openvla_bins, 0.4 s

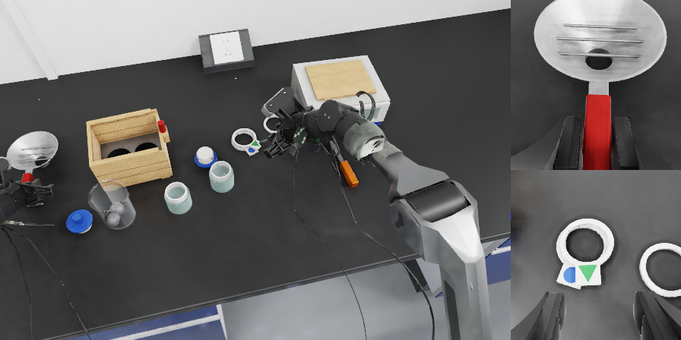R 42 -81 914, -51 7 86, 61 -67 42, 43. L -502 34 865, -12 -28 95, 99 -13 9, 16. Camera 778, 0 -57 -82

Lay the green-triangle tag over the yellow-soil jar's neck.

128 129 128 128 127 128 115 128 128 128 128 128 128 0
